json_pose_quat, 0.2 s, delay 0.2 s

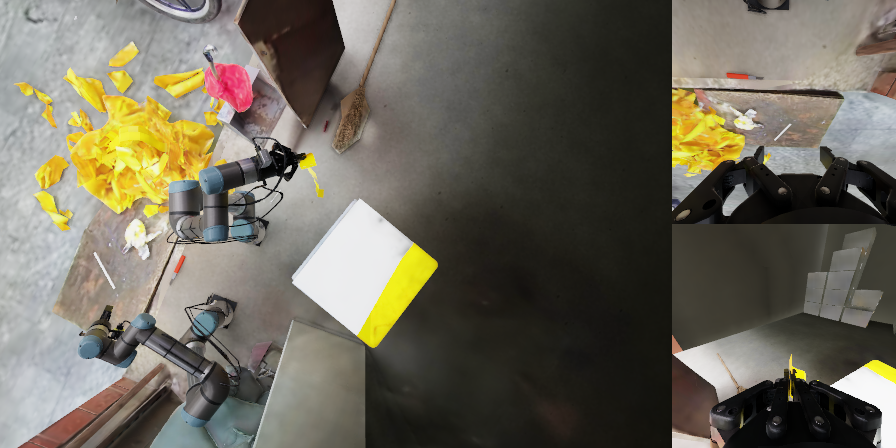R -266 -596 1040, -63 -61 -48, -70 72 1, 4. L 375 314 612, 46 2 -89, -2 100 1, 87. Camera -464 -387 2109, 1 -4 -100, -94 -35 0
{"right": {"position": [-0.266, -0.596, 1.040], "rotation": [0.474, 0.328, -0.795, 0.187], "gripper": 0.004}, "left": {"position": [0.375, 0.314, 0.612], "rotation": [0.235, -0.010, 0.972, 0.009], "gripper": 0.087}}

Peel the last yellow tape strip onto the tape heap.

{"right": {"position": [-0.107, -0.656, 0.987], "rotation": [0.367, 0.513, -0.736, 0.247], "gripper": 0.000}, "left": {"gripper": 0.088}}
